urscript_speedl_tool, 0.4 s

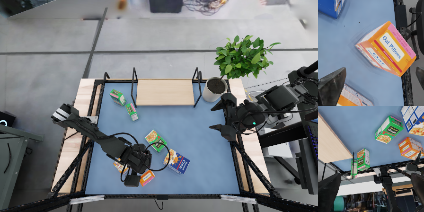R 227 579 207, -61 78 12, -26 -5 -96, 79. L -89 770 9, 27 90 -33, -11 -31 -95, 79. Camera 920, 0 91 41, 100 0 0

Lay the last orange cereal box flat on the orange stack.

speedl(in_tool([0.000, 0.000, 0.000, 0.00, 0.00, 0.00]), a=5) # right
rq_move(0) # right
speedl(in_tool([0.011, 0.009, 0.012, -0.13, 0.31, 0.51]), a=5) # left
rq_move(0) # left
